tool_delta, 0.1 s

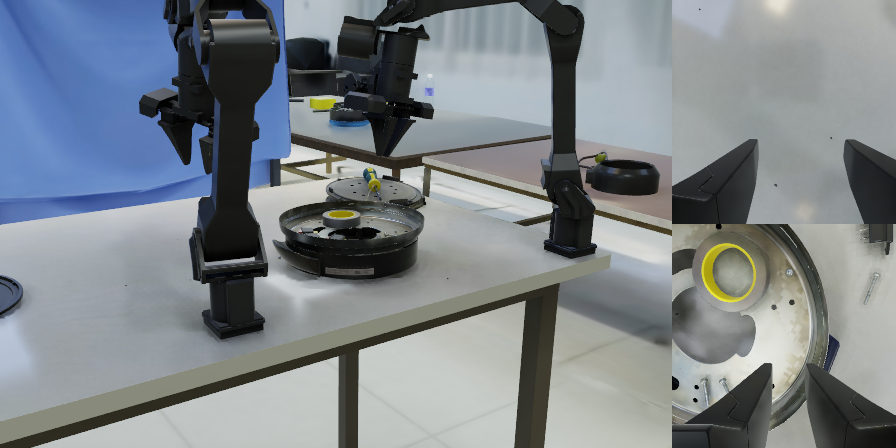R 83 214 1211, -15 98 -9, 65 17 75, 15. L -210 208 1067, -10 96 26, 84 22 -49, 40. Camera 385, 0 28 96, 100 0 0

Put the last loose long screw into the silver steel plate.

R518541557502501514499 L500500500500500500499
